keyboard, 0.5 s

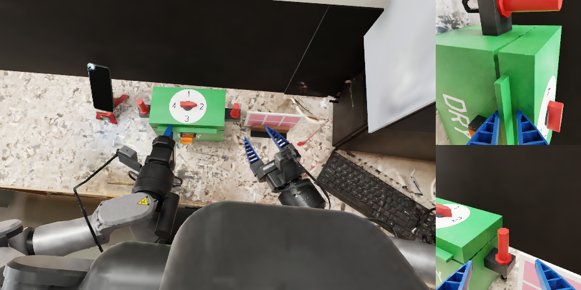R 105 726 218, -46 19 87, 88 0 47, 59. L -131 776 247, 11 48 87, 6 -88 47, 16. Camera 914, 0 97 26, 100 0 0

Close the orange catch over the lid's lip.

L> d2 s24 z15
